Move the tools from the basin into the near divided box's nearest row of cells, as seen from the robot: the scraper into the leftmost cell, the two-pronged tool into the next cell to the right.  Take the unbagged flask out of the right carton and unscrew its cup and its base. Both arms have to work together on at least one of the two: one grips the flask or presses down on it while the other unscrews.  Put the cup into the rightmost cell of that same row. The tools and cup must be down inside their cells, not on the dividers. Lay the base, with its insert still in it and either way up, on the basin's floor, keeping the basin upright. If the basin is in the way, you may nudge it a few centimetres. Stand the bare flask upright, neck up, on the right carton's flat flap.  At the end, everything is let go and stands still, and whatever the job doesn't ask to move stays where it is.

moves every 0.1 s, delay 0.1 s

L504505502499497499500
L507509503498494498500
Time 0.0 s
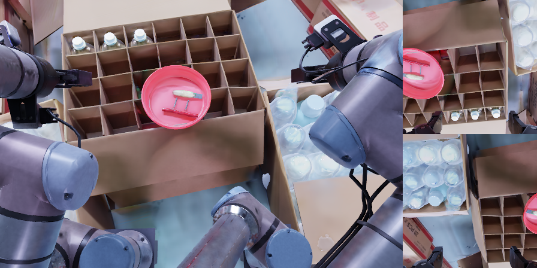C568 R567632339499588548400501495088 L426633334497588547400499495088

L518523508495485496490
L527535512493476494490
L539550518490466491481
L548562521487458489481
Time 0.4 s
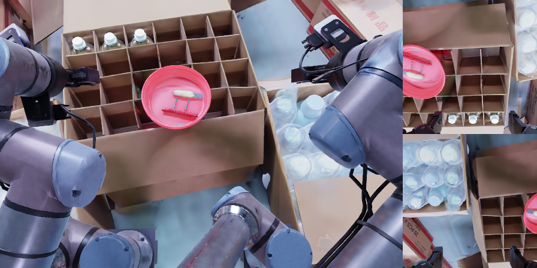C568 R567632339499588548400501495088 L430638336495590544401502484084

L555570524486453488478
L559574525485450487481
L561577526484449487478
L562578526484448487480
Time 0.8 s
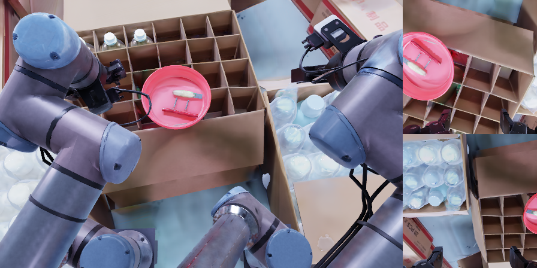C568 R567632339499588548400501495088 L442653342491595531414508449065

L563578526484448486478
L563578526484447486480
L559572524485451487481
L555567523486454488483
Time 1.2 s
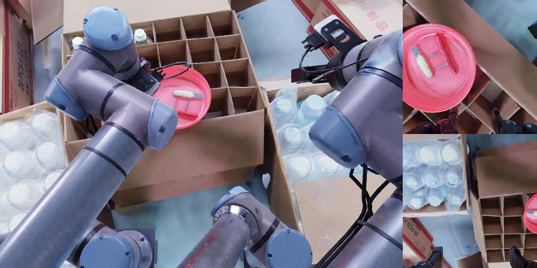C568 R567632339499588548400501495088 L457672348492599514445508417045

L544554518489463491488
L535542515491471493490
L523527510494481495495
L514516506496489497500
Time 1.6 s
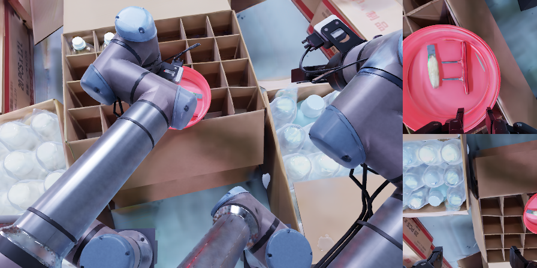C568 R567632339499588548400501495088 L468686353498600502475502403031

L507508503498494498500
L504504502499497499500
L502501501
hold
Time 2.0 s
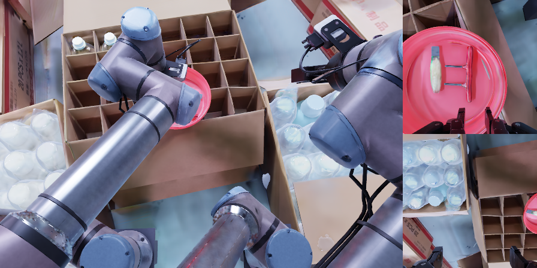C568 R567632339499588548400501495088 L470689354500600500482500402029

hold
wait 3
L500505500
L500509501
L501522502
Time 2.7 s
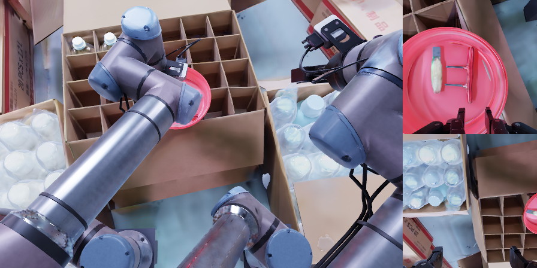C568 R567632339499588548400501495088 L471689354500600500483500401029

L502533502500501500500
L503544503
L504550503500502500500
L504550503
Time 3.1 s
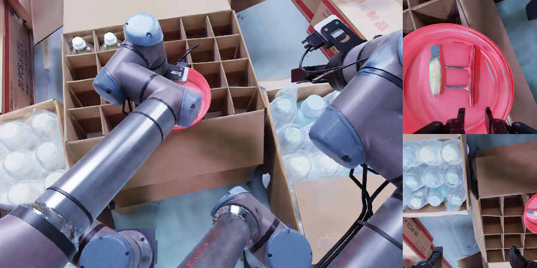C568 R567632339499588548400501495088 L471695355500600500483500402029

L504548502
L502541501
L501535500
L501527499
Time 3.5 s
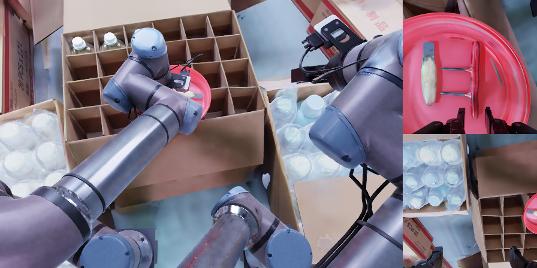C568 R567632339499588548400501495088 L472706356500600500482500402029

L500520499
L500514498500501501471
L500509499500501501471
L500505499500501501471
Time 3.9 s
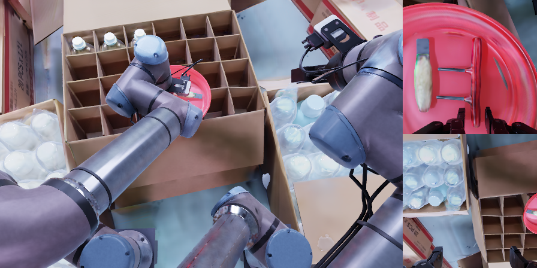C568 R567632339499588548400501495088 L472712356500600500481500402029

L500503499
L500496499500500500483
L500489499500500500485
L500472499500500500485
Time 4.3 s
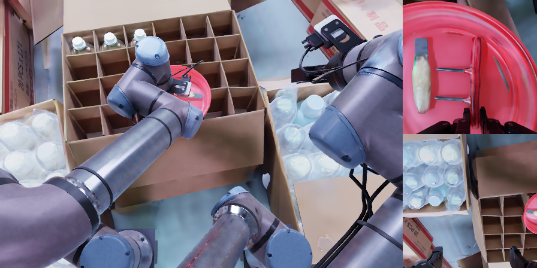C568 R567632339499588548400501495088 L472712356500600500481500402015

L500455499500500500485
L500441500
L500433500
L500439500
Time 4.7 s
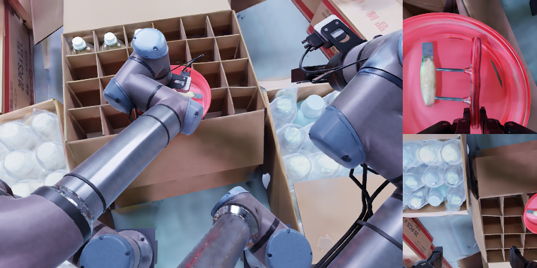C568 R567632339499588548400501495088 L472704356500600500481500402015

L500449499
L500465499
L500478499
L500487500
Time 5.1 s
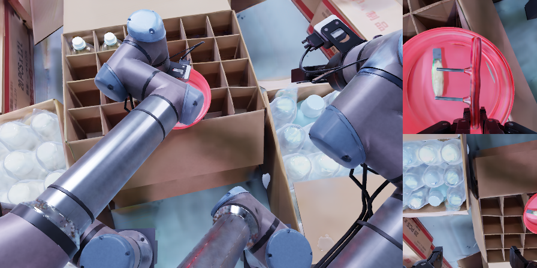C568 R567632339499588548400501495088 L472691356500600500481500402015

L500493500
L500496500
hold
hold
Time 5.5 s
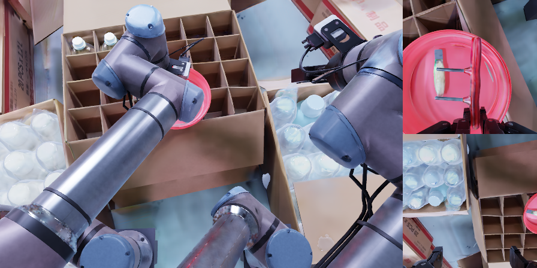C568 R567632339499588548400501495088 L472688356500600500481500402015

hold
L500502500
L500502500
L500502500
L500502500
hold
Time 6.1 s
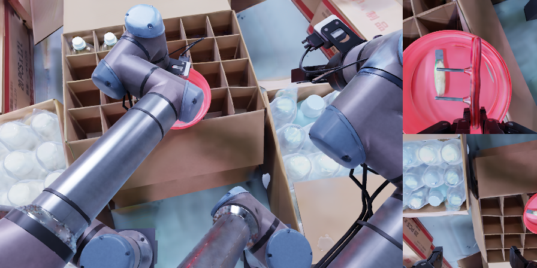C568 R567632339499588548400501495088 L472688356500600500481500402015

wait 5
L492497497500499503490
L484494495500497506490
L464486490500493514490
L447478485500490521490
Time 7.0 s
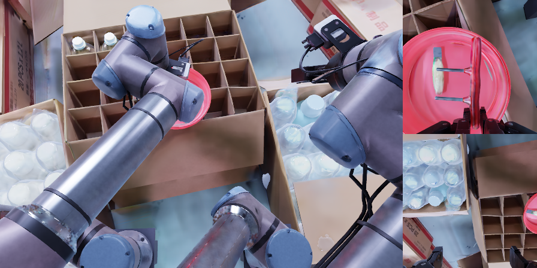C568 R567632339499588548400501495088 L471689355498600500482499402015

L430472481500487528490
L419468478501485533490
L414473476501483537490
L412479476501481540490
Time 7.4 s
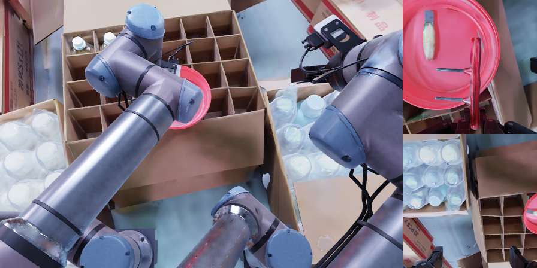C568 R567632339499588548400501495088 L456683351477597498492496400015

L416490477501481542490
L419500478501480543490
L435516482501484537490
L448530485501487530490
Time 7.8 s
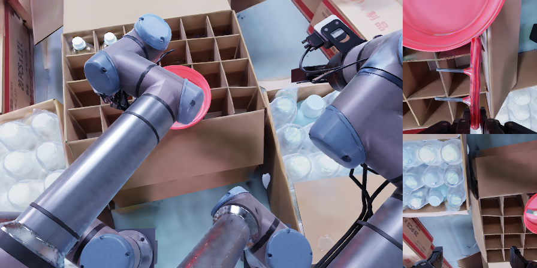C568 R567632339499588548400501495088 L435681345447584491510496401015

L466544490501492520490
L480555494500495512490
L489562497500497506490
L495565498500499503490
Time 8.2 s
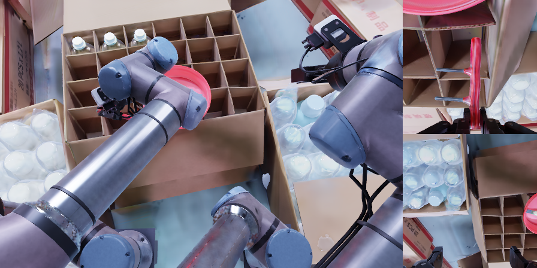C568 R567632339499588548400501495088 L426690342432572486519500402015

L498556499
L501546500
L506524501501500498490
L512506502501500495490
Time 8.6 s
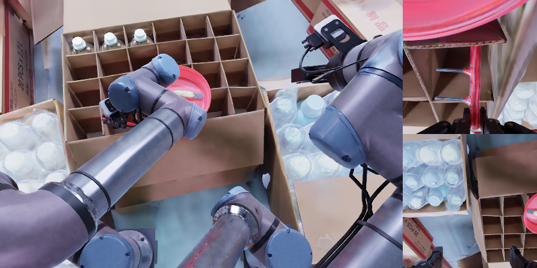C568 R567632339499588548400501495088 L425704342431571486520500402015

L517491503503500487490
L520481504504500479490
L522476505506500470490
L523475505507500463490
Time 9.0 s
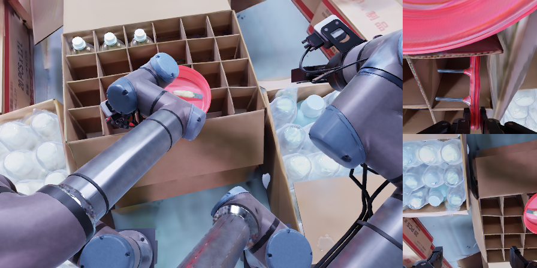C568 R567632339499588548400501495088 L428704342437577487520500402015

L523477506508500459490
L524479506509500457490
L524483506510500456490
L525487506510500456490
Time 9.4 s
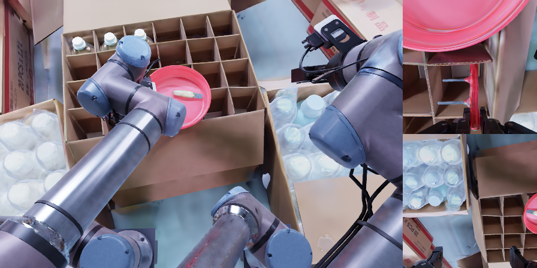C568 R567632339499588548400501495088 L434699343465593492521499402015

L521495507510495461490
L517502507509489466490
L506514508507476478490
L497525509505465487490
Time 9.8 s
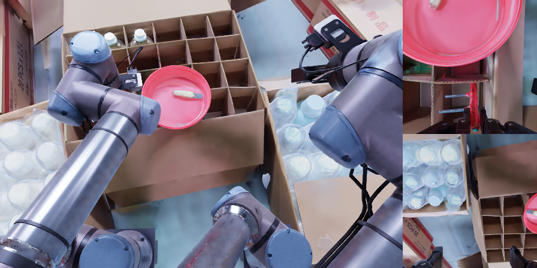C568 R567632339499588548400501495088 L439697345497600499524499403015

L489535509502455496490
L483542509499448501490
L481546509498449503490
L481548508497451505490
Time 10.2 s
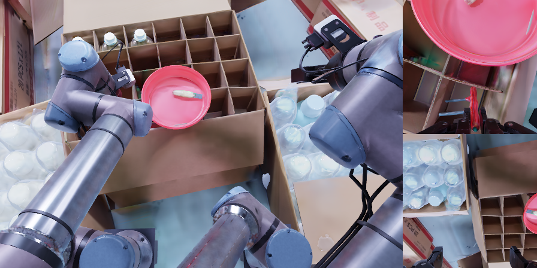C568 R567632339499588548400501495088 L437705347504600502555499417015

L484548506498462504490
L488548504498472503490
L491547502499483502490
L494546501499490501490
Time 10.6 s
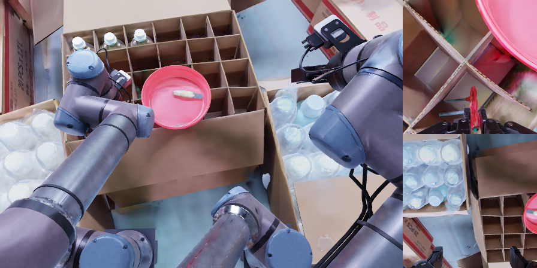C568 R567632339499588548400501495088 L434716349501600500580500440015

L496538500500495501490
L497531500
L498521499500499500514
L499513499500500500511
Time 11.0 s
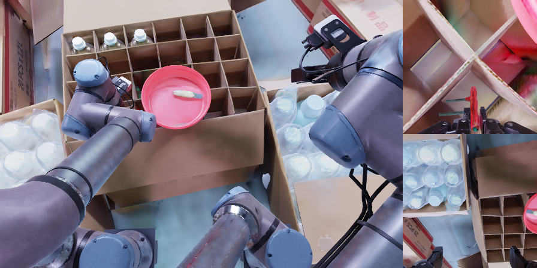C568 R567632339499588548400501495088 L432726349500600500583500445015

L499507500500500500511
L499503500500500500511
L499502500500500500507
hold
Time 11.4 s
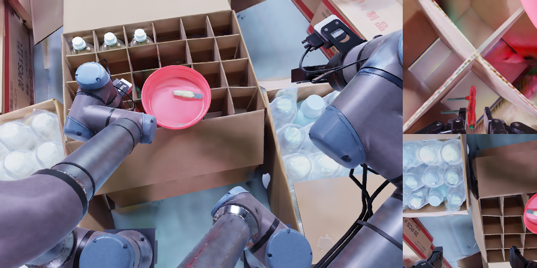C568 R567632339499588548400501495088 L432728349500600500583500445026

hold
hold
L500494500
L501488500
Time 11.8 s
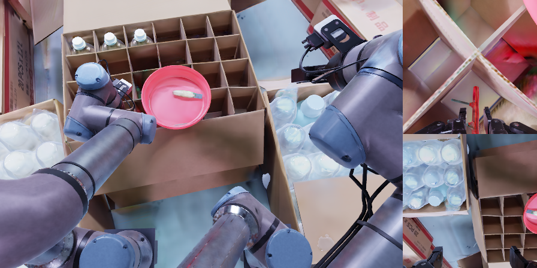C568 R567632339499588548400501495088 L432728349500600500583500445026

L502472500
L503456501
L503438502
L504424502
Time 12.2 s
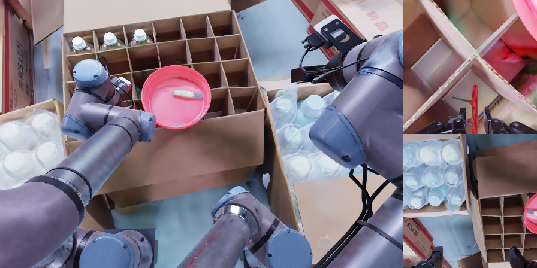C568 R567632339499588548400501495088 L432723348500600500583500445026

L507419503500502500500
L511417504500505500500
L523427510500513500500
L534438516501521500500
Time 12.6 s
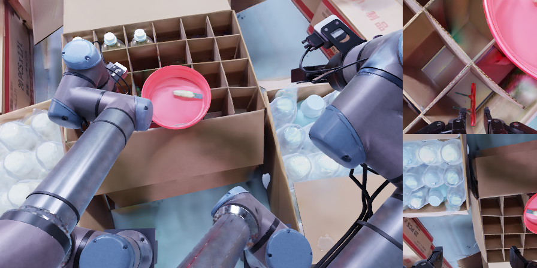C568 R567632339499588548400501495088 L434705349500600499583500444026

L550455524501533500505
L562469530501542500505
L572480535500548500508
L578487538500552500508
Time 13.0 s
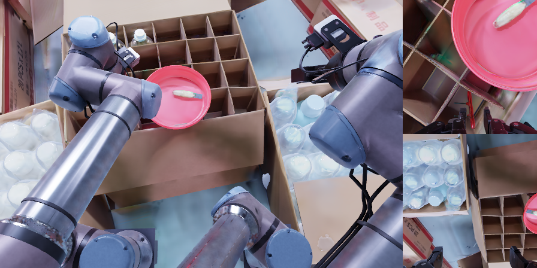C568 R567632339499588548400501495088 L444693355500600500567500426028

L581490540500554500507
L582492540500556500505
L578493538500553500505
L572494535500549500505
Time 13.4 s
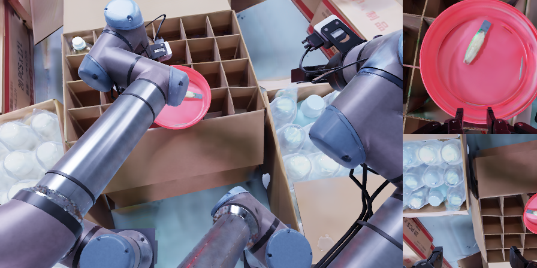C568 R567632339499588548400501495088 L462691364500600500529500404035

L558495528500539500500
L546496521500530500500
L530497514500520500500
L519498508500512500500
